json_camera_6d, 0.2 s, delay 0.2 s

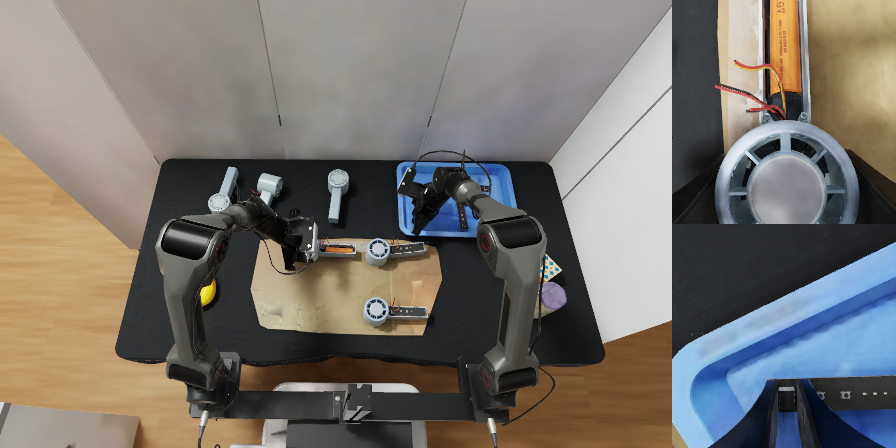R 225 -15 1125, -14 40 91, 43 -80 42, 8. L -71 66 1071, 51 40 76, -4 89 -45, 59. Camera 1013, 0 -46 -89
{"right": {"position": [0.225, -0.015, 1.125], "rotation": [-0.892, -0.450, 0.055, 0.429, -0.800, 0.419], "gripper": 0.008}, "left": {"position": [-0.071, 0.066, 1.071], "rotation": [0.859, -0.202, -0.470, -0.037, 0.892, -0.451], "gripper": 0.059}}

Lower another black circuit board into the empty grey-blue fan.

{"right": {"position": [0.226, -0.031, 1.102], "rotation": [-0.812, -0.571, 0.119, 0.569, -0.731, 0.377], "gripper": 0.002}, "left": {"position": [-0.070, 0.068, 1.072], "rotation": [0.862, -0.192, -0.469, -0.047, 0.891, -0.451], "gripper": 0.018}}
